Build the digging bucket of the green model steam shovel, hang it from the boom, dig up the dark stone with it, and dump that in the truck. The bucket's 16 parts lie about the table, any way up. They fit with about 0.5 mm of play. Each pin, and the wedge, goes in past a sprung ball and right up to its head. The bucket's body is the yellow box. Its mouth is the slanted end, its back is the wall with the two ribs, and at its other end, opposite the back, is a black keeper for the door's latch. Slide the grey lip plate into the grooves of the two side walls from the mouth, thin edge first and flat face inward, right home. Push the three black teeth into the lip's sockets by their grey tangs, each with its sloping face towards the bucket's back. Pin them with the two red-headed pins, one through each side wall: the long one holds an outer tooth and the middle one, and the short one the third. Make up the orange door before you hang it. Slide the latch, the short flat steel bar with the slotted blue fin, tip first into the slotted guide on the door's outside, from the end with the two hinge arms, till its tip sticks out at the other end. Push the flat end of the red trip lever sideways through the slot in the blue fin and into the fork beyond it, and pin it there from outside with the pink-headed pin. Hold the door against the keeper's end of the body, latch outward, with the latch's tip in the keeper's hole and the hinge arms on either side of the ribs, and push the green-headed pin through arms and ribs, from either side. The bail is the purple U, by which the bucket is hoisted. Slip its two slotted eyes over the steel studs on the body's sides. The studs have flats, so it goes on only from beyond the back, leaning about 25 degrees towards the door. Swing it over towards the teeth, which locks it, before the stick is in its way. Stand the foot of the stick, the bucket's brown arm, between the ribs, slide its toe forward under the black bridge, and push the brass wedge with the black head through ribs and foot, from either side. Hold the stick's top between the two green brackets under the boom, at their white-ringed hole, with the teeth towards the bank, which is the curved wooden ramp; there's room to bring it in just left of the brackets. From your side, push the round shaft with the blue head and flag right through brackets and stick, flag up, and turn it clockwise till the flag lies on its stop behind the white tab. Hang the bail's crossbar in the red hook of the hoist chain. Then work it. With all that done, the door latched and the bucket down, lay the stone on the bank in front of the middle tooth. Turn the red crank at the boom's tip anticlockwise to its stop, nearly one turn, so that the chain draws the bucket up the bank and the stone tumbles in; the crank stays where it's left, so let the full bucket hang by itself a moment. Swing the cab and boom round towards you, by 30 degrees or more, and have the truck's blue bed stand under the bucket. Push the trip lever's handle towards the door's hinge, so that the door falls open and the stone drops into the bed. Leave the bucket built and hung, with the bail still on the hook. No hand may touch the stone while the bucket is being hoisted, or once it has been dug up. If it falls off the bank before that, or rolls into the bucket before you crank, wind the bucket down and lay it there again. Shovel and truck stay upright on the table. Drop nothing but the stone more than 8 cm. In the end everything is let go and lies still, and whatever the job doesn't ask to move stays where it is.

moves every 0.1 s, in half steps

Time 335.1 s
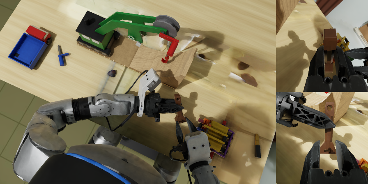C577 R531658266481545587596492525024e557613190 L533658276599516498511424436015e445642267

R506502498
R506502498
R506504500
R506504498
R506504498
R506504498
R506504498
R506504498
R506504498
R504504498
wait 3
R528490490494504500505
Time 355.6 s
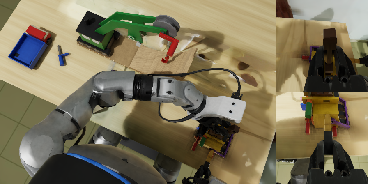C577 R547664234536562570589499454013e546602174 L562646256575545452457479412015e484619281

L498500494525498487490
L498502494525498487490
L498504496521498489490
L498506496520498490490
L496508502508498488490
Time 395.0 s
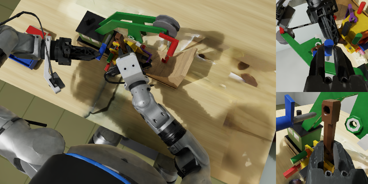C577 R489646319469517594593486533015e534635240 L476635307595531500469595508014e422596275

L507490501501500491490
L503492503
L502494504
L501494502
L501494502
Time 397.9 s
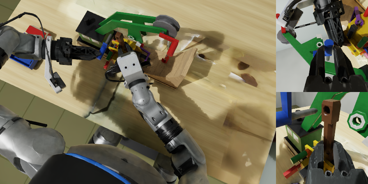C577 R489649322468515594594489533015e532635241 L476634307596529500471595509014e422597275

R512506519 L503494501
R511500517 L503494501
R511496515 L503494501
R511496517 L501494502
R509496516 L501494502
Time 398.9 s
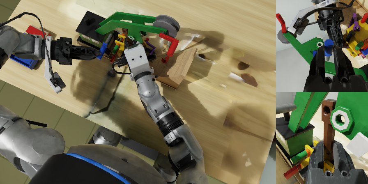C577 R493650327469514594594488532015e530633244 L476634307596529500471595509014e422597275

R499496503 L501496502
R499494503 L503496501
R499494503 L503496501
R501496502 L503496501
R501496502 L501496502
R501496502 L501496502
R501496502 L501496502
R501494502 L501496502
R501496502 L501496502
L501496502
L501496502
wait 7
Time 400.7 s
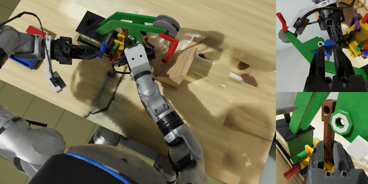C577 R492649327469514594594489533015e530633244 L476634307596528501472596509014e422597275

R506500500503500503490 L518500492
R513500495504500505490 L534500483
R513502495 L530498483
R512504493502500506490 L528498484
R507500495503498507490 L527502487
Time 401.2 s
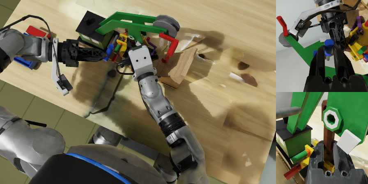C577 R494649327468510594594491533015e531633243 L481633305596528501472596509014e422596275

R510502494503500507490 L530502483
R507504495 L520502490
R507506495 L516502491
R505504496499500503490 L514502492
R507504495502500504490 L515502489
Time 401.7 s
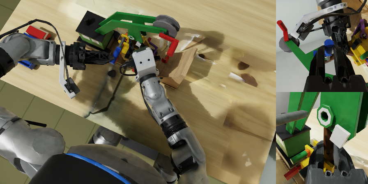C577 R496649326468508594594493532015e532634242 L486633303596528501472596509014e422596275

R507504495 L517500489
R507504495502500506490 L517502489
R507506495 L515502489
R503504497 L510502494
R501504497 L505502496
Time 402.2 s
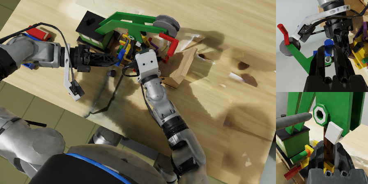C577 R497649326468506594594494533015e532635241 L488633302596528501472596509014e422596275

R499504498 L503502497
R499504498 L502502495
R499504498 L503502497
R499504498 L503502497
R499504498
R499504498 L501502497
L503502497
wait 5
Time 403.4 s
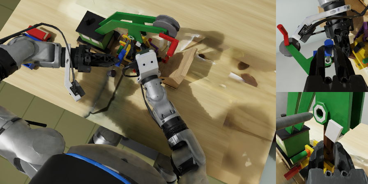C577 R497649326468506595594495532015e532635241 L489633302596528501472595509013e422596275

hold
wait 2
L502500504498502496490
L505500511500502494490
L504500514
L500502515
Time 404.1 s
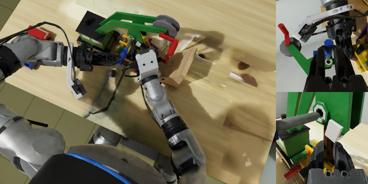C577 R497649326468506595594495532015e532635241 L490633303597525500475596508013e423598276

L500500511
L503498512
L501498508
L500498506
L500498504
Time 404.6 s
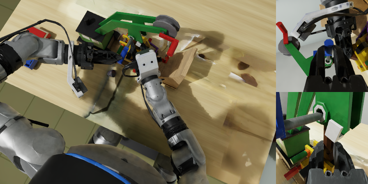C577 R497649326468506595594495532015e532635241 L490634304597525499475596508013e424598277

L500498504
L500498504
L500498504
L500498504
L500498504
L500498504
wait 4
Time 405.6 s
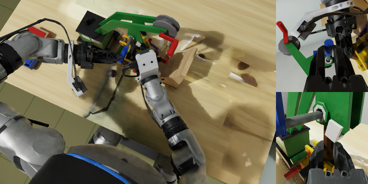C577 R497649326468506595594495532015e532635241 L490633304597526499475596508014e424598277

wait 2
L502500504
L504500509500502500490
L505498511
L505498513498504501490
L505498511
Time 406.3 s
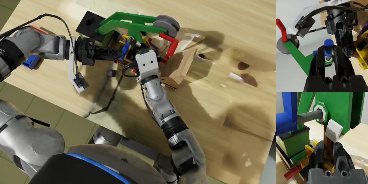C577 R497649326468506595595495532015e532635241 L491633307597526499474596509014e425599279

L505498513
L505500511
L507500512
L505500513
L505500513
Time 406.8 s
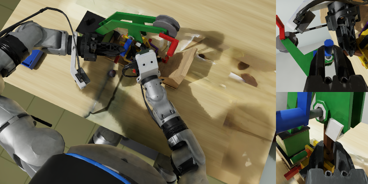C577 R497649326468507595595495532015e532635241 L492633309597526498474596509014e427600281

L505498513
L508498514
L508500514
L508500514
L506498515
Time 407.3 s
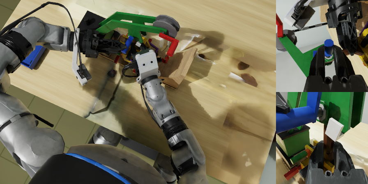C577 R497649326468507595595495532015e532635241 L493633311596526496474596507013e429601283

L500500500500500500490
hold
hold
hold
hold
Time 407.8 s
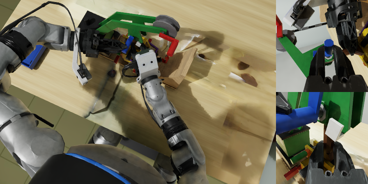C577 R497649326468507595594495532015e532635241 L493634311596526496474596508013e430601283

L497500497501500497490
L494502492502502495490
L494502492
L496502495
hold
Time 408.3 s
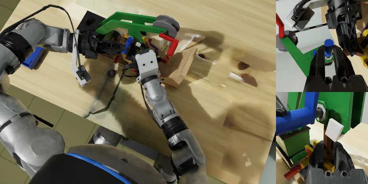C577 R497649326468507594594495532015e532635241 L493634310597524496476597509013e429601283

hold
hold
L497498503499504503490
L499496509500508504490
L500496511499508503490
L503496512
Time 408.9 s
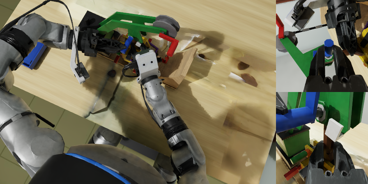C577 R497649326468507594594495532015e532635241 L493634311596525492475597509013e431602284

L505496511
L506496515
L508496518
L509496522506496500490
L500500500500500500490
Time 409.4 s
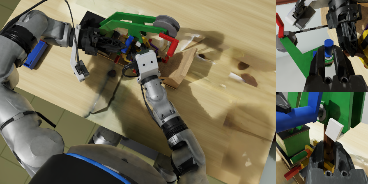C577 R497649326468507594594495532015e532635241 L493633312596525490475597508013e433602286

L500500500
L498498494
hold
hold
L497500493502500504490
L495502489504500505490
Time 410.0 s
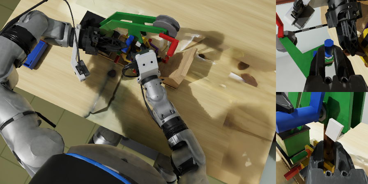C577 R497649326468507594594495532015e532635241 L493633311596526491475596509013e432602285

L495502489504502505490
L500502494
hold
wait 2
L500498504501502497490
L501496508500504494490
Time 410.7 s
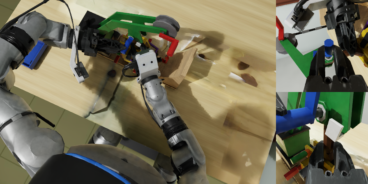C577 R497649326468507594594495532015e532635241 L493634311596527490474596510013e432601285

L505494511500502494490
L506494515
L509496516
L510496520
L510496518506498500490
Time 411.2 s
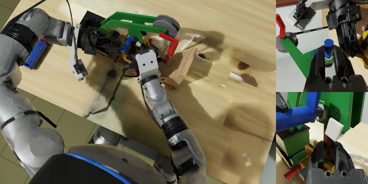C577 R497649326468507595595495532015e532635241 L493633311596525487476597507013e434602286

L500500500500500500490
hold
hold
hold
hold
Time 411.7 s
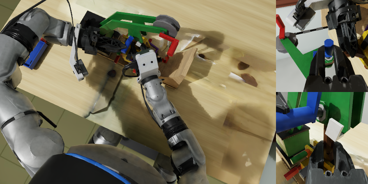C577 R497649326468507595595495532015e532635241 L493633311596525487476597508013e434602286

L499500498501500497490
L499504492504498494490
L499502492504498494490
L500500494
hold
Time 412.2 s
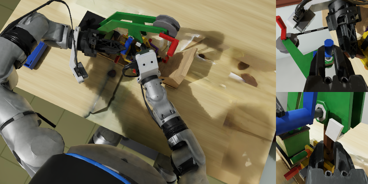C577 R497649326468507595595495532015e532635241 L493634310597523488478597509013e432603285

hold
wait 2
L502498504
L503494507501502502490
L503494507
L504494509
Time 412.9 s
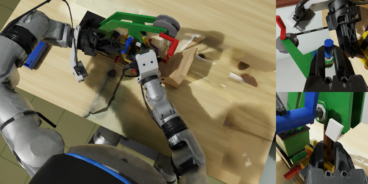C577 R497649326468507595595495532015e532635241 L493634311596524487477597509013e433603286

L506494510
L508494514
L509494516
L510494518
L509494516
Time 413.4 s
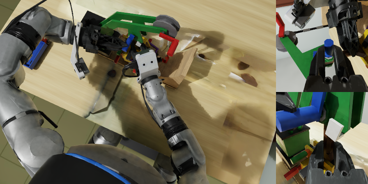C577 R497649326468507595595495532015e532635241 L493633312596524486477597508013e435603287

L507494512
L507494512
L507494512506498498490
L506496510506498498490
L505496511508498499490
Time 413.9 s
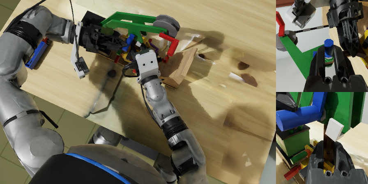C577 R497649326468507595595495532015e532635241 L494634313596523486477597507013e436603288

L505494511508498499490
L503494507
L503494507
L503494507
R506502482500500500515 L502496504508500514490
R512504467500500500515 L502500499513500527490
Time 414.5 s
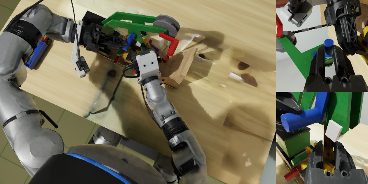C577 R497647324467503594594496533022e533635240 L494634313595529487472596510013e436602288

R515506444500500500512 L501500497517498534490
R522526434491502495500 L502500499516498532490
R514522446491500495500 L502500499510500524490
R514518455493500494500 L502500499507500517490
R513520460494500496500 L502500499505500513490
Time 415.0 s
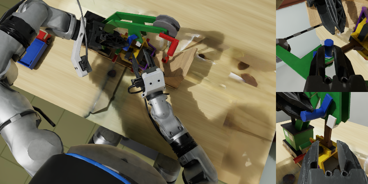C577 R500646313467501594594496533029e540637231 L494633313587548491454587519013e434598286

R518524460491502495500 L502500499507500512490
R515522468491502495500 L502500499506500510490
R510522472491502495500 L502500499504500509490
R512526478491502495500 L500498500503500507490
R513528479491502495500 L499498498502500506490
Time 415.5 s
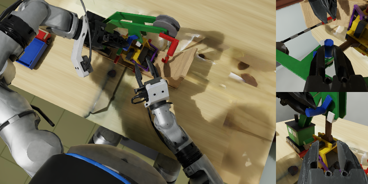C577 R502646308466501594594497534029e543638225 L494633313584555493448582522013e434596286

R513526479491502495500 L502500499502500506490
R511524480491502495500 L502498499502500506490
R511524485491504495500 L500500500507500517490
R510526492491504495500 L500500500514500529490
R508530494491504493500 L500500500517500536490
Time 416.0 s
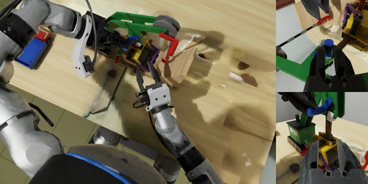C577 R502645305466500594594497534029e544638223 L494633313576565497438574528013e434594286

R509530496491502493500 L500500500518500538490
R509530496491502493500 L500500500518500538490
R509530496491502493500 L500502500518500538490
R509530496491504495500 L500500500512500523490
R509530496491504493500 L500500500506500510490
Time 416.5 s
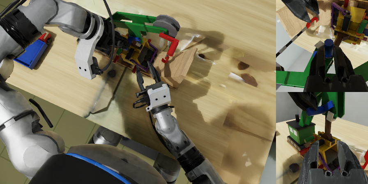C577 R502645305466500594594496534029e544638223 L494633313558581505423553535013e436590286

R509530496489504494500
R507530497489502494500
R507528497490502496500
R507530497490502496500
R510528498491504495500
R510528498491504495500
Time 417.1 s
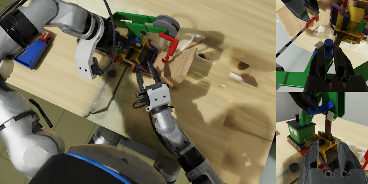C577 R502645305466500594594496534029e544638223 L495633313558581506423553535013e436590286

R510530498491504493500
R509530496489502494500
R509530496489502494500
R507530497490502496500
R507528497491504495500
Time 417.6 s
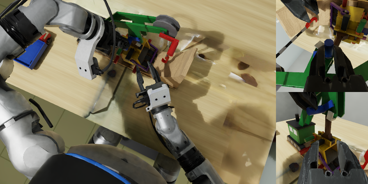C577 R502645305466501594594496534029e544638223 L494633313558582506423552536013e436590286

R509528496491504495500
R510530498489504494500
R509530496489502494500
R509530496489502494500
R507526497491502495500
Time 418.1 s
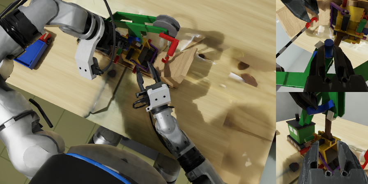C577 R502645305466501594594496534029e544638223 L494633313558582506423552536013e436590286

R507528497491504495500
R508528499491504495500
R510528498491504495500
R509530496489502494500
R509528496491502493500
R507528497490502496500
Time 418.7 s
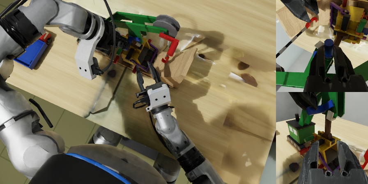C577 R502645305466501594594496534029e544638223 L494633313558582506423552536013e436590286

R507528497490504496500
R507528497490504496500
R509528496491502495500 L503500503505500513490
R509528496491502495500 L504502505511500526490
R509528496491502495500 L504502505514500533490
R510530498489504494500 L504502505517498534490
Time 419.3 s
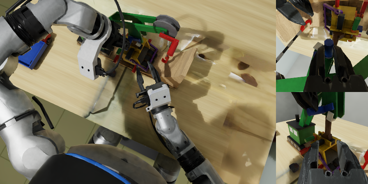C577 R502645305466500594594496534029e544638223 L495633313544589510417537541013e440588288

R508530499489504494500 L503502503517496534490
R507530497489504494500 L502502506518494534490
R507528497490502496500 L502502506518494534490
R509528496491502495500 L502500506518496534490
R509528496491502495500 L502500506518496534490
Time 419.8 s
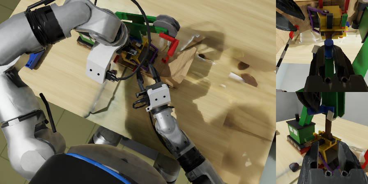C577 R502645305466500594594496534029e544638223 L495634313519596523411507544013e447585289

R510528498491504495500 L502500506518496534490
R508530499489504494500 L502500506518496534490
R510530498489504494500 L502500506518496534490
R509530496489502494500 L502500504513496521490
R507526497491502495500 L504500505507496506490
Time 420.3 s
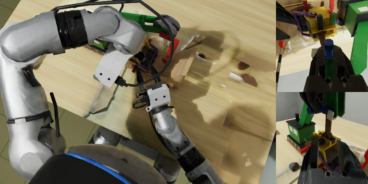C577 R502645305466501594594496534029e544638223 L495634312496594533412481543013e455582290

R507526497491502495500 L504500505
R508528499491504495500 L504500505
R510528498491504495500 L504500505
R510530498491504495500 L504500505
R509528496491502495500 L504500505
